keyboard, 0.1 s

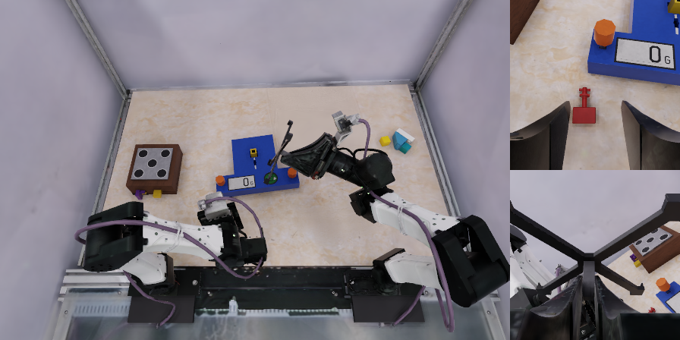R 51 657 405, -90 -28 32, 8 62 78, 10. L -133 864 354, -21 29 93, 97 -9 24, 50. Camera 967, -4 87 49, 100 4 0

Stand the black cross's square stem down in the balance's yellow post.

R> x10 L> d4 r20 k3 e1 l3 x1
